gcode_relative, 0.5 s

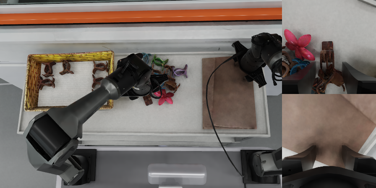R 310 -270 -60, 4 2 -100, 90 44 4, 51. L 234 65 -8, 1 -1 -100, -30 95 -1, 44. Camera 3 0 846, 25 8 -96, -2 -100 -9

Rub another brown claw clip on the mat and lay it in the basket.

T1 G91 G1 X-0.2 Y0.1 Z0.4 A0.0 B0.0 C0.0 S49.8
T2 G91 G1 X0.5 Y-0.6 Z-27.2 A0.0 B0.0 C0.0 S44.7
